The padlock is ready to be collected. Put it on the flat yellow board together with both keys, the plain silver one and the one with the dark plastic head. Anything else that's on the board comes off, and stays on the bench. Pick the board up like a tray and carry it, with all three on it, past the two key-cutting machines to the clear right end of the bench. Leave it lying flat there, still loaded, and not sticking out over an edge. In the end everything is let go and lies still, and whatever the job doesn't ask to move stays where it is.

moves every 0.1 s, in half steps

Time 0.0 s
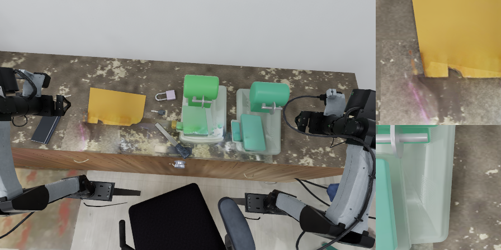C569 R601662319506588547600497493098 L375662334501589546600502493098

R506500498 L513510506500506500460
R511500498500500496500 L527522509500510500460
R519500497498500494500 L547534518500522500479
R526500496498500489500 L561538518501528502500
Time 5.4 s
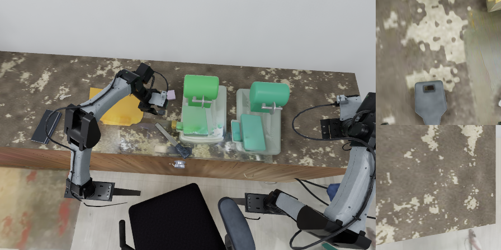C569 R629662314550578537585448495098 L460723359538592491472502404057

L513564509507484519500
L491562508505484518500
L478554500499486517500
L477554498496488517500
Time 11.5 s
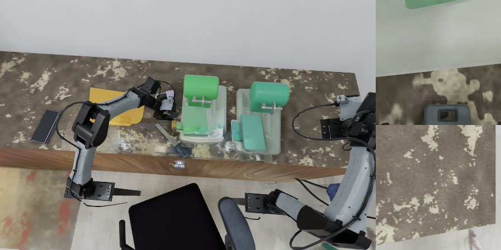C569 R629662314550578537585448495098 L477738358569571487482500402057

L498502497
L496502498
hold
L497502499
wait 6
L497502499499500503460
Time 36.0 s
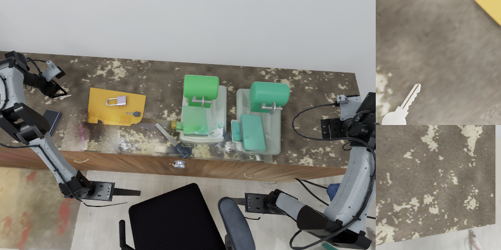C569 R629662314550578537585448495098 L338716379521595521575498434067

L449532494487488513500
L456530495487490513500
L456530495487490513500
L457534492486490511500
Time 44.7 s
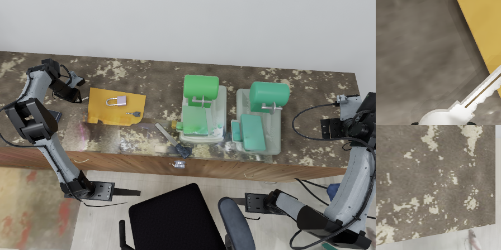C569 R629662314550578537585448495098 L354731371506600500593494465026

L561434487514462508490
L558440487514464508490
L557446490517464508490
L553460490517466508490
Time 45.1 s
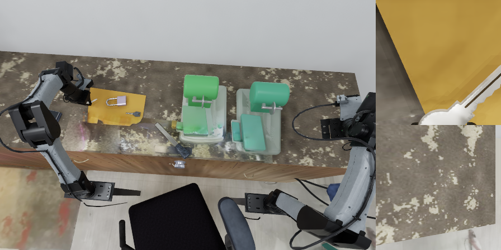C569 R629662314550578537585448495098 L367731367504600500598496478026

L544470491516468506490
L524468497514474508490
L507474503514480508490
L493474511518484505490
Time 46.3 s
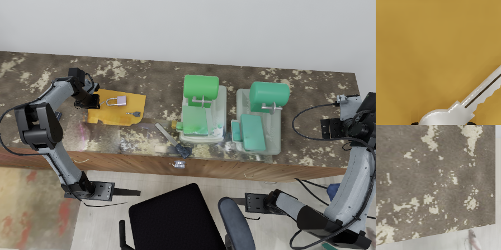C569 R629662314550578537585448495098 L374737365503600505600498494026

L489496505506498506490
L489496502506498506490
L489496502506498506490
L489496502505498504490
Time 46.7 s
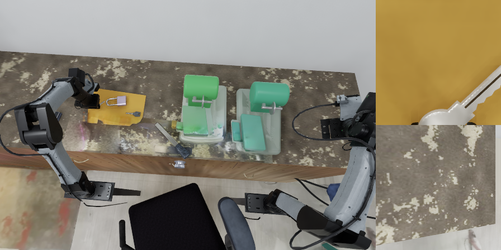C569 R629662314550578537585448495098 L374737365502600505600498494026

L489496502505498504490
L489496502505498504490
L489496502505498504490
L489496502505498504490
L489496502505498504490
L489496502505498504490
L489496502505498504490
L489496502505498504490
L489496502505498504490
R485502510503502501460 L489486502508498505540
R470504519505502504460 L489476502510498505540
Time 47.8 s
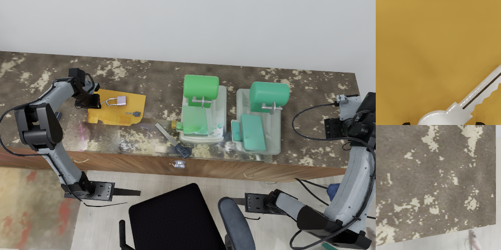C569 R628662315549578538586448495067 L375737365502600506600498493049

R450506529509504506473 L488460503513498506536
R438508532513508509491 L484446501513496506508
R430512532514510510500 L496430517513498506500
R431514530514514510500 L507414533510498505500
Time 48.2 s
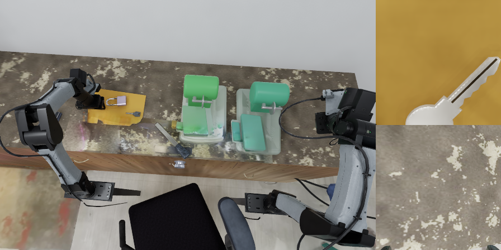C569 R616662321544578544588453495050 L376736363502600504600498493070

R431512525516516511500 L518412562515500505500
R431512522516516511500 L532424591519502504500
R429512519516516511500 L539454584512502504500
R430508516517516513500 L540472574507502503500
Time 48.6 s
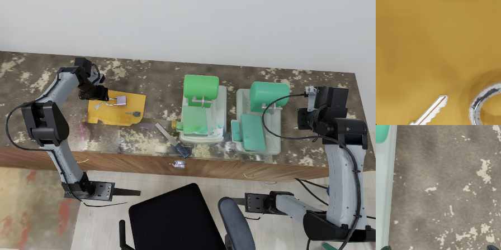C569 R602664326540578549591459491050 L383730374502600505599499489070

R429506512517516513500 L537468576509502504500
R428506510517518513500 L537460581513502501500
R428506506517516513500 L537460581515502502500
R428508503519516514500 L539462580515502502500
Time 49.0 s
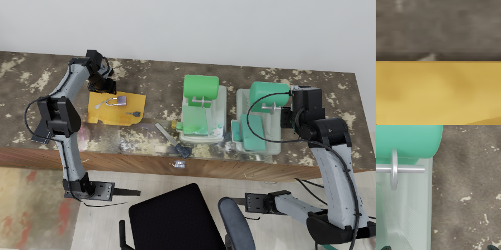C569 R587665327534577554594467487050 L391730384502600504599498486070

R431510499517516515500 L534478573514502503500
R436506496516516514500 L528488567515502502500
R457502496514516510500 L515488550514500503500
R466504495513516509500 L503490534511500502500
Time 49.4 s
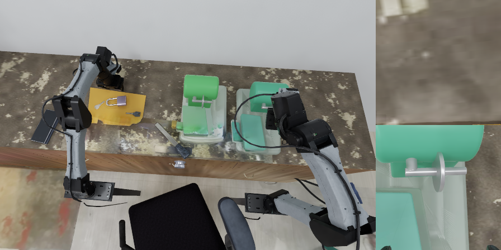C569 R576665327530576558596475484050 L397735391502600504599498483070

R471506495509514506500 L494488528514498503500
R472506494509510506500 L492490524514498503500
R479504497508510505500 L493492519511500502500
R485506498507510503500 L492492510508500502500
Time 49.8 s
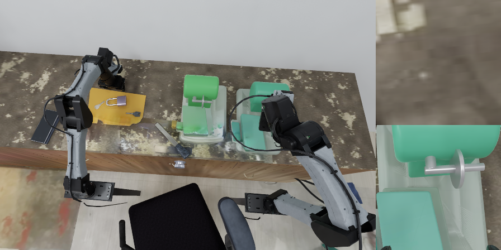C569 R570666326527575560596480481050 L398738393502600506599499483070

R490502499507508500500 L491488513508500502500
R497504499506508498500 L491492508507500503500
R503504501503506498500 L491496508
R506502501502506496500 L491502508504498502500
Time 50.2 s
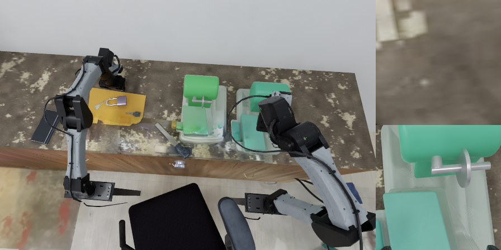C569 R569666325527575561596482480050 L398738393501600508599500483070

R506502501502506496500 L492508505
R506500501502506496500 L492506505
R503502501 L490506504
L490506504
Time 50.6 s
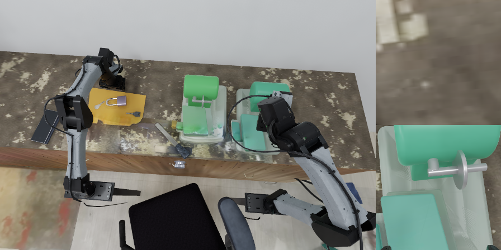C569 R569666326529574561596481478050 L398738394501600508599501483070

R503504501 L490506504
L490506504
L490506504
L490506504
L490506504
L490506504
L490506504
L490506504
L490506504
L490506504
R483502496502498503500 L490504495
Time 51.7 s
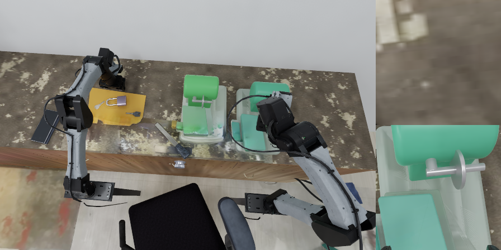C569 R569666326530573561595481477050 L398738394501600508599501483070

R467502493504498507500 L488500489
R443502484509500514500 L488500477
R431498480513502517500 L487502468
R427500475516504521500 L485502455
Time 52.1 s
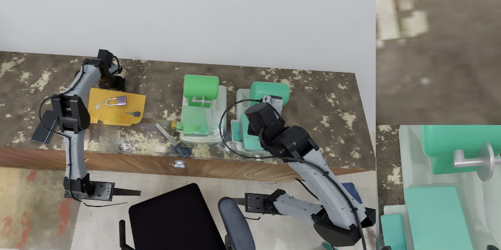C569 R560667323524573564597486481050 L398738393501599512599501484070

R429498474515506524500 L485502446494496502500
R432496472516508525500 L485502443494494502500
R433492469514508526500 L486502438492494503500
R433494469514508526500 L487502435492492503500
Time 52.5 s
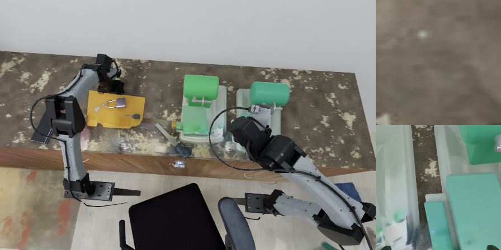C569 R547668317515571568598497481050 L397738386501599513599501485070

R433494469514508526500 L490502435492492503500
R431496470515506528500 L490502435494492502500
R431496473514506529500 L493502436494492502500
R430494476513506527500 L493502433491490501500
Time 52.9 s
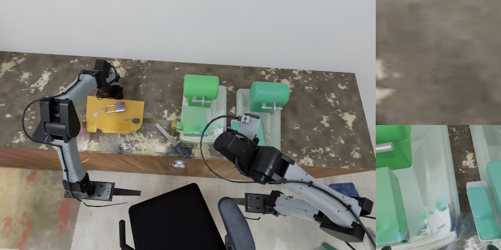C569 R535668311505568573598511483050 L397738379501599513599501488070

R428494477513506527500 L494502435491490501500
R427494478513506527500 L495502437494490502500
R427490478511506529500 L497502436494490502500
R427490482511506529500 L496502434494492502500
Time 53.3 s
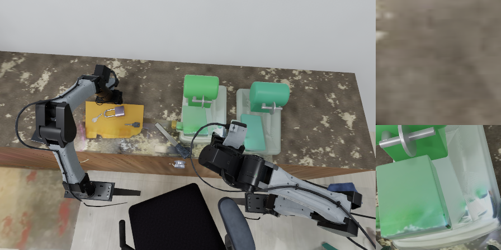C569 R522670307497565576596523484050 L397738372500599513600501492070

R424486484511504529500 L498504433494492502500
R422480486511504529500 L498502433494492502500
R422478486511504529500 L498502433493492500500
R419476488512504530500 L498502433493492500500
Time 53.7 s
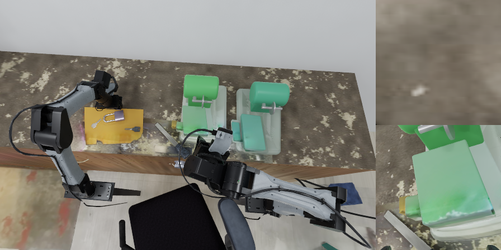C569 R509671304489561578593535485050 L397738365500599513600501495070

R419476488512502530500 L499502434494490502500
R420478489511502529500 L500502433494490502500
R420478489510502527500 L501502435494490502500
R419480492510504527500 L501504435494492502500
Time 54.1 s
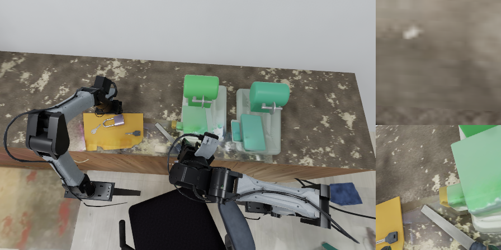C569 R496672302482556581588546488050 L398738358499599513600501499070

R419482492510504527500 L500502436494492502500
R419486495512504526500 L500504433494492502500
R419488495511502524500 L502504432494492502500
R420490497511502524500 L502504432494492502500
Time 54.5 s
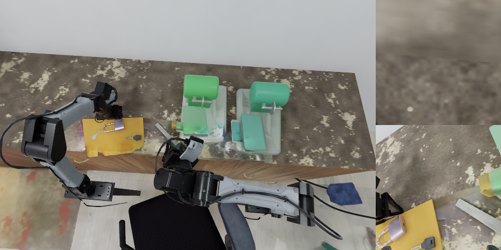C569 R482675301476550583582557490050 L399738351499599513600501503070

R420492497509502522500 L502504432494492502500
R421494498509504522500 L501504435496492500500
R421498498509504522500 L503504434496492500500
R421502495509504522500 L503504437494492502500
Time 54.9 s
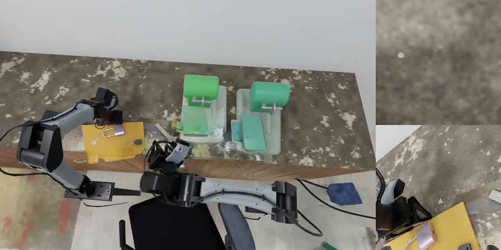C569 R469678301472544586575565491050 L401738344498599513600501506070

R423504494509504522500 L503504437494492502500
R424506492508504523500 L501504442496492500500
R425510491508504523500 L501504442496494500500
R427514490509504525500 L499492458499496498500
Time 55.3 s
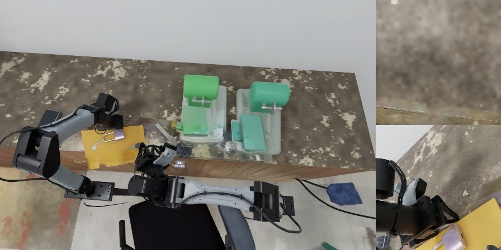C569 R457683301468537588567574493050 L402738338498599513600501510070

R427518490508504523500 L495478470503498498500
R430524487507504522500 L494460483510498496500
R431526485508504523500 L495444492514498496500
R436530481506504525500 L490418499509492487500
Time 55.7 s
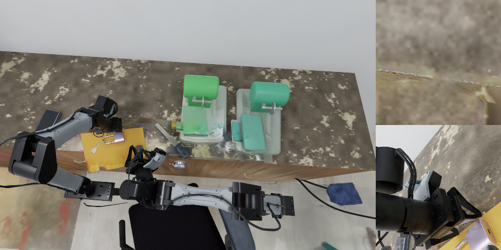C569 R445690299466529589557582495050 L401736334498599511599501510070

R438534480506504525500 L487398506504486481500
R442538480506504525500 L478390509505478471500
R446542478506504525500 L469384518511470465500
R452548476505504523500 L459394507510466460500
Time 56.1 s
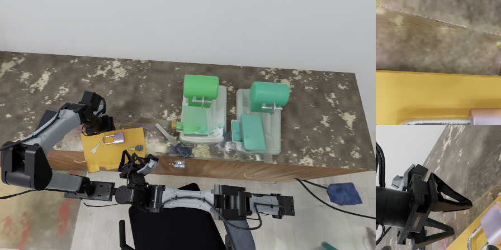C569 R436700297464522591545589497050 L396726329508600501597492523070

R453550475503504524500 L458406498511466458500
R460554474503504524500 L457418492513466456500
R462556474503506527500 L458424489515468457500
R468560473503506524500 L456426487518468458500
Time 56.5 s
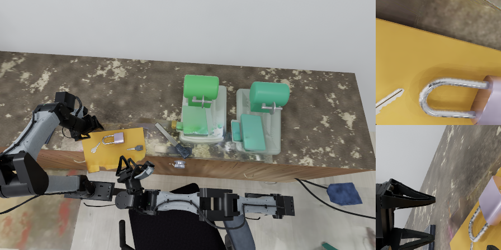C569 R430711294463515592533594498050 L387719323528596500585476546070

R473562472502504525500 L456430483518470458500
R481564470501504523500 L454434480519470459500
R483564470501504523500 L453436478520472461500
R489560471501504523500 L452436481522474467500
